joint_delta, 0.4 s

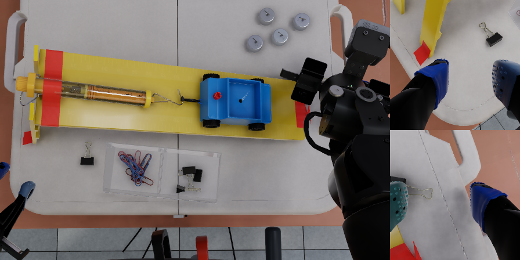R joints 34 18 -31 36 43 -21 -18, 379 -231 23, 47 -19 -86, -34 -94 3, 47. L joints 19 -46 10 89 -27 -24 -1, 222 217 94, 61 -41 -68, -56 -83 0, 37. Camera 204 -35 638, 16 3 -99, 1 -100 -2

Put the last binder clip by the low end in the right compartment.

R522483499484501510499499 L500500500500500500500499
